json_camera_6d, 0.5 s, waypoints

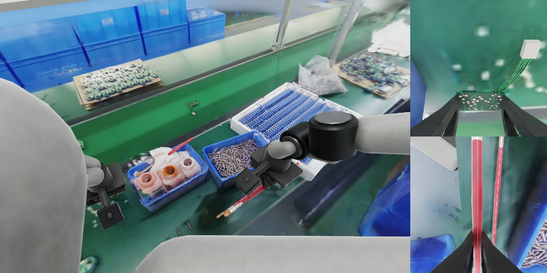R 160 122 519, 1 70 71, -56 -58 58, 7. L -256 154 546, -11 56 82, -86 36 -36, 43. Base. Camera 539, 0 -70 -71
{"right": {"position": [0.160, 0.122, 0.519], "rotation": [-0.826, 0.404, -0.392, -0.563, -0.585, 0.584], "gripper": 0.007}, "left": {"position": [-0.256, 0.154, 0.546], "rotation": [0.498, 0.746, -0.443, -0.860, 0.358, -0.364], "gripper": 0.043}, "base": [0.000, 0.000, 0.000]}

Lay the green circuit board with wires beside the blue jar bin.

{"right": {"position": [0.159, 0.122, 0.519], "rotation": [-0.827, 0.404, -0.392, -0.563, -0.585, 0.584], "gripper": 0.002}, "left": {"position": [-0.254, 0.157, 0.543], "rotation": [0.503, 0.741, -0.446, -0.858, 0.366, -0.360], "gripper": 0.037}, "base": [0.000, 0.000, 0.000]}
